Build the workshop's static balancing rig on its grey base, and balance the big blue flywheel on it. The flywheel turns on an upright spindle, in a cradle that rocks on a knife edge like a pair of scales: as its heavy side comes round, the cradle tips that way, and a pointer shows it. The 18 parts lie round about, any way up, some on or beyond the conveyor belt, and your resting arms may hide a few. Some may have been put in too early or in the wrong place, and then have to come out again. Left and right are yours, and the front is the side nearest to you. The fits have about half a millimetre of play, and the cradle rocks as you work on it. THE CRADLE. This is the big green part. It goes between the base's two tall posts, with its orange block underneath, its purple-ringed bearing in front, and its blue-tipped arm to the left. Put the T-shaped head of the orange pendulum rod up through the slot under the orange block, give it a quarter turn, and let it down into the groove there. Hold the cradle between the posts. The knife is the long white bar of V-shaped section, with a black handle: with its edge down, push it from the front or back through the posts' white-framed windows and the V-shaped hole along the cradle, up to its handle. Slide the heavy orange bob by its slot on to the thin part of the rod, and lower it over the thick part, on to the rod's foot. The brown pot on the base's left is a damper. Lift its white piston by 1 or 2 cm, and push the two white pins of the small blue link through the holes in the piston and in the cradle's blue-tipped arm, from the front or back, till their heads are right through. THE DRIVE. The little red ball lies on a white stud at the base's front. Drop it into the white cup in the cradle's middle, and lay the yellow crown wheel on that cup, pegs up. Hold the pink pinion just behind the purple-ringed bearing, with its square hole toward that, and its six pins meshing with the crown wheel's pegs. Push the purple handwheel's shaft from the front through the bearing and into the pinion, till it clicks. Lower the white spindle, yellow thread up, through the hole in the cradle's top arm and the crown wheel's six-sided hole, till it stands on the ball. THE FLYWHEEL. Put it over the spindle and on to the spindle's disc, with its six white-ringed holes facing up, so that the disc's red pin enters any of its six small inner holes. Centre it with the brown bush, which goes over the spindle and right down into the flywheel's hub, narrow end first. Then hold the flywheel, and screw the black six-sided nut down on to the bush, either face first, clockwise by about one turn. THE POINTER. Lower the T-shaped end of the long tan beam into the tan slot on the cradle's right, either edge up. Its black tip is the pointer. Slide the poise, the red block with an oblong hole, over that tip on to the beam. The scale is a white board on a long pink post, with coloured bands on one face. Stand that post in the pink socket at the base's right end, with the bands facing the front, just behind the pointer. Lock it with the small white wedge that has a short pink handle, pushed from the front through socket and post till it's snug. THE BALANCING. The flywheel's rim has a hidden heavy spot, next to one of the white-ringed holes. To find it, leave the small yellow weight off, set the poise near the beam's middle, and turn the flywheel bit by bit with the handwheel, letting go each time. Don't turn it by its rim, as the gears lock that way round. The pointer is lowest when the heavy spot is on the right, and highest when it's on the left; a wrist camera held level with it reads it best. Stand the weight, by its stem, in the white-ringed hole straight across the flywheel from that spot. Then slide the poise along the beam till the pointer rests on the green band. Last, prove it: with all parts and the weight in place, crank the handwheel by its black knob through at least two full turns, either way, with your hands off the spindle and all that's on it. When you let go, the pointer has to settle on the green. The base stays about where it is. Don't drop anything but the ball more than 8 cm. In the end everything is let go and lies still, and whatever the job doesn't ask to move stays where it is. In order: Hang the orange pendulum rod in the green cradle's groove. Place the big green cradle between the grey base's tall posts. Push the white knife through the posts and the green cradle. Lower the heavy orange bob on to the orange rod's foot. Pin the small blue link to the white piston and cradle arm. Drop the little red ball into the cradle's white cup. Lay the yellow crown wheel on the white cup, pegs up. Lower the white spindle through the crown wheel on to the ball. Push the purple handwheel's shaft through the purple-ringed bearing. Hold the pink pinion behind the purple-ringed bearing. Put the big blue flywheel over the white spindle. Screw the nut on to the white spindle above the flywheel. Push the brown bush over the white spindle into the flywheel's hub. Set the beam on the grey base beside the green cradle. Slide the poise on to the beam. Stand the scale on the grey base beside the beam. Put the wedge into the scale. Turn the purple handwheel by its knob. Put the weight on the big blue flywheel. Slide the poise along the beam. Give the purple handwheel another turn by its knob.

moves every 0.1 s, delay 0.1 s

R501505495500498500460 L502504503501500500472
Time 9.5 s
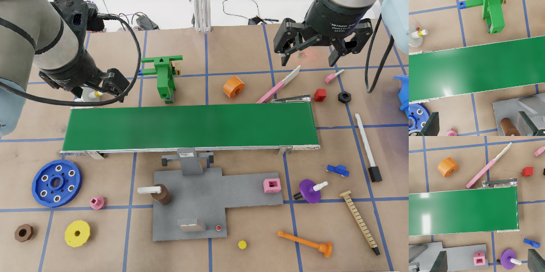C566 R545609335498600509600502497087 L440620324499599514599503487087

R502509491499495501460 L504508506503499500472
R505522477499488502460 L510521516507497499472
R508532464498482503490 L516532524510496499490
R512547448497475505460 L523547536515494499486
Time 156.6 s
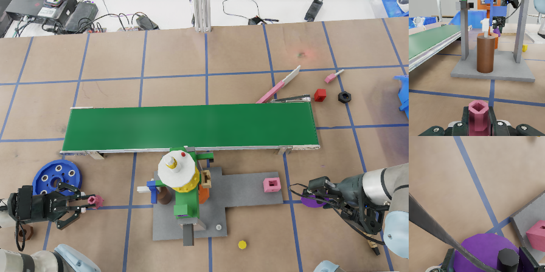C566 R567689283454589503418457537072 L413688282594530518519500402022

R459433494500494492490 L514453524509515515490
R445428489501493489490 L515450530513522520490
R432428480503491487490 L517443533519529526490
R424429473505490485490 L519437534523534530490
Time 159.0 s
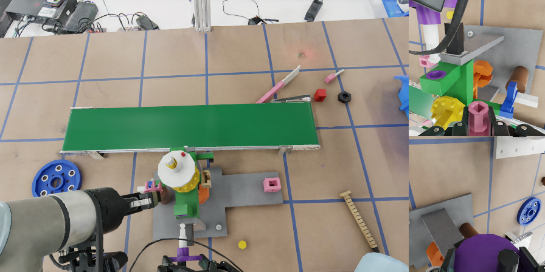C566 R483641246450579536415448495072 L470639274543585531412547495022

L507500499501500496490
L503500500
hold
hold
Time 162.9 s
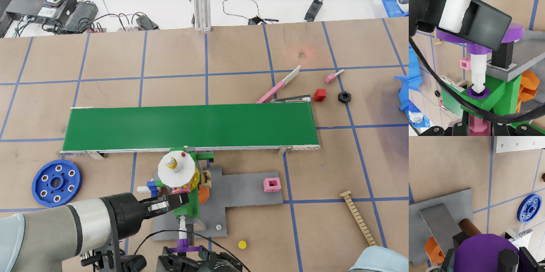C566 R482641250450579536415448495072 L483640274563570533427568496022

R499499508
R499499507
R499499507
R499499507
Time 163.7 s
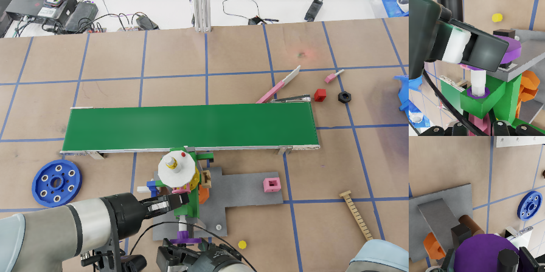C566 R482641253450579536415448495072 L483640274563570533427568496022

R499500505
R499500505
R499499505
R500499505
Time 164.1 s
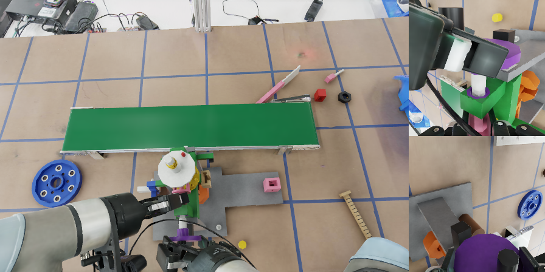C566 R482641254450579536415448495072 L483640274563570533427568496022

R500499505
R500499504
R499499504
R499500504
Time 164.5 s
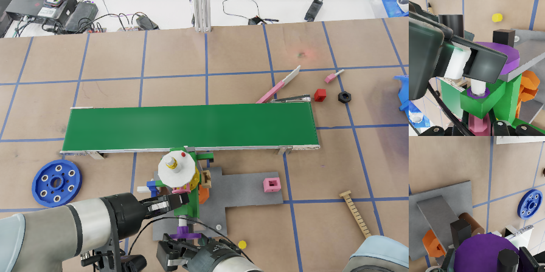C566 R482641255450578536415448495072 L483640274563570533427568496022

R500500505
R500500504
R500500503
R500500502
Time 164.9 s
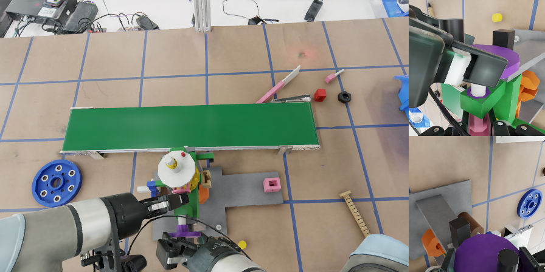C566 R482641256450578536415448495072 L483640274563570533427568496022

R500500502
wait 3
R501500503
R500500504
R500500506
R500500506 L501501499499499499490
R500500506
R500500506
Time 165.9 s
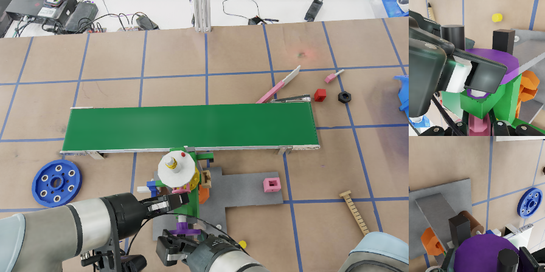C566 R482641257450578536415448495072 L483640274563570533427568496022

R500500505
R500499505
R500499504
R500499504
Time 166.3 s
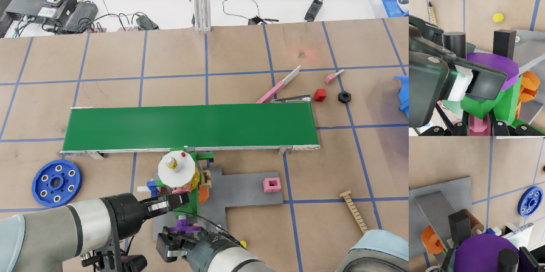C566 R482641258450578536415448495072 L483640274563570533427568495022

R500500504
R500500504
R500500504
R500500504
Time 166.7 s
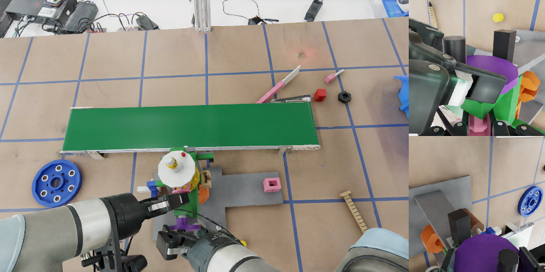C566 R482641259450578536415448495072 L483640274563570533427568495022

R500500504
R500500504
R500500504
R500500503
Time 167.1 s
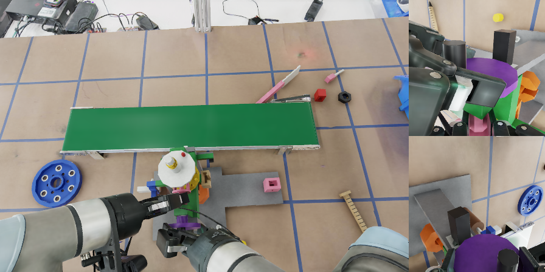C566 R482641260450578536415448495072 L483640274563570533427568495022

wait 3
R500499500
R500499499
R500499499
R501500498
R501500497
R501500496
R501500496
R500500497
R500500497
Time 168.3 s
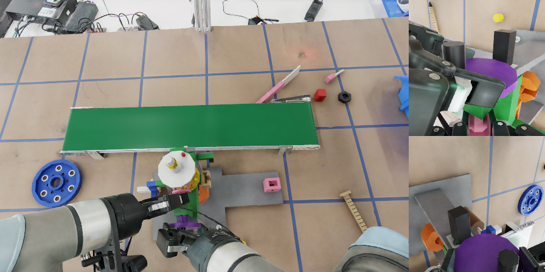C566 R482640260450578537415448495072 L483640274563570533427568495022

R500500498
R500500498
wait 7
R500500501 L500501499499501501490
R500500502
R500500503 L500501498
R500500504
